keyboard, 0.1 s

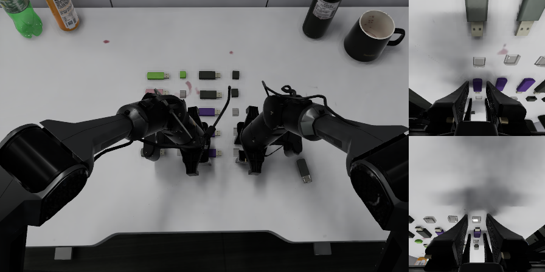R 98 837 297, -26 97 0, 0 0 -100, 36. L 16 837 295, 35 94 0, 1 0 100, 36. Camera 852, 2 93 37, 100 -2 0

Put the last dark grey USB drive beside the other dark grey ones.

R> x1
